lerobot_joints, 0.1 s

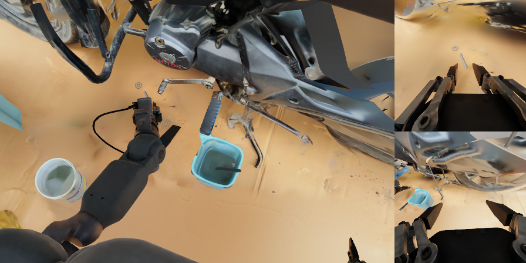R joints -127 65 69 135 33 -26 -23, 290 -335 375, 77 20 -61, 24 -97 -1, 101. L joints 62 -78 -19 -67 -35 9 -32, 518 352 54, 67 37 -64, 49 -87 0, 35. Camera 113 10 1214, 31 12 -94, 37 -93 0
{"right_j1.pos": -127.4, "right_j2.pos": 65.3, "right_j3.pos": 68.9, "right_j4.pos": 135.1, "right_j5.pos": 33.4, "right_j6.pos": -25.6, "right_j7.pos": -23.1, "right_grip.pos": 100, "left_j1.pos": 61.7, "left_j2.pos": -78.1, "left_j3.pos": -18.9, "left_j4.pos": -67.0, "left_j5.pos": -34.6, "left_j6.pos": 8.9, "left_j7.pos": -31.9, "left_grip.pos": 34}

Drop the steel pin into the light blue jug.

{"right_j1.pos": -127.4, "right_j2.pos": 65.3, "right_j3.pos": 68.9, "right_j4.pos": 135.1, "right_j5.pos": 33.4, "right_j6.pos": -25.6, "right_j7.pos": -23.1, "right_grip.pos": 100, "left_j1.pos": 59.4, "left_j2.pos": -78.2, "left_j3.pos": -18.8, "left_j4.pos": -62.7, "left_j5.pos": -34.6, "left_j6.pos": 7.8, "left_j7.pos": -30.4, "left_grip.pos": 34}
